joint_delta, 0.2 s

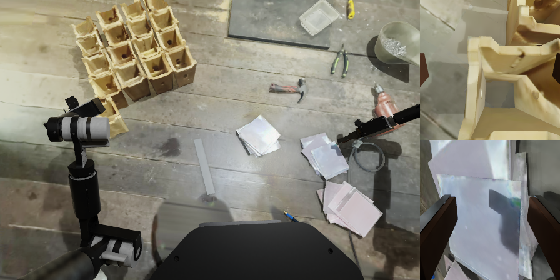R joints 131 -64 -92 -42 57 107 -28, 476 -449 57, -17 65 -75, 19 -72 -67, 42. L joints -102 -99 100 -115 24 96 -29, 568 502 206, 54 21 -82, 45 -89 7, 74. Camera 222 126 945, 29 -4 -96, -4 -100 3

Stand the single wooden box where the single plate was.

R507510509464508535528500
